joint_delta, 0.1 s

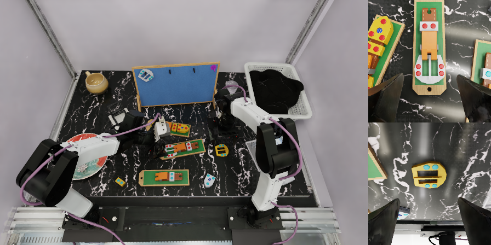R joints 16 109 79 -61 0 10, 297 -212 66, 1 0 -100, 11 -99 0, 84. L joints -29 92 44 3 39 31, 278 42 78, 17 -82 -54, -98 -20 0, 77. Camera -124 -21 889, 54 -2 -84, 0 -100 2

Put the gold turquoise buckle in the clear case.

R499513444574499499500 L500500500500500500501
